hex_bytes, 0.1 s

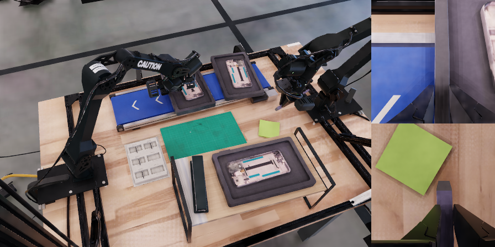R 355 798 688, -24 97 -7, -32 -1 95, 9. L -69 830 795, -19 82 54, 95 1 31, 11. Camera 894, 0 80 60, 100 0 0

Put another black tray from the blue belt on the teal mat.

800800800800800800FFF8248027CA800800800FFF
